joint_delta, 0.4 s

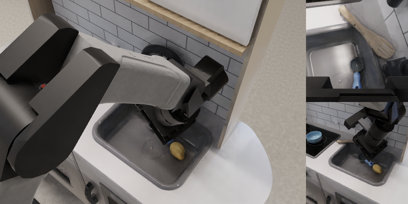R joints -8 122 78 -33 -29 -82, 428 -14 61, 26 46 -85, 96 -26 15, 32. Camera 101 -221 677, 48 37 -80, 62 -79 0

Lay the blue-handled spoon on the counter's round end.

R533553495581520538499
